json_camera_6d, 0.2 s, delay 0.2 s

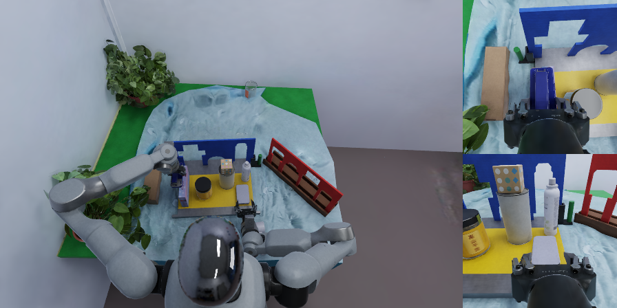R 68 241 1426, -6 -48 87, 100 -4 4, 68. L -268 102 1360, -2 31 95, 100 -1 2, 55. Camera 1397, 1 -55 -84
{"right": {"position": [0.068, 0.241, 1.426], "rotation": [-0.017, -0.874, -0.485, 0.998, -0.042, 0.041], "gripper": 0.068}, "left": {"position": [-0.268, 0.102, 1.360], "rotation": [-0.013, -0.950, 0.313, 1.000, -0.007, 0.021], "gripper": 0.055}}

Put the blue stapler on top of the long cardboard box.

{"right": {"position": [0.073, 0.187, 1.436], "rotation": [-0.009, -0.814, -0.580, 0.998, -0.040, 0.041], "gripper": 0.063}, "left": {"position": [-0.311, 0.084, 1.360], "rotation": [-0.019, -0.951, 0.310, 1.000, -0.013, 0.022], "gripper": 0.014}}
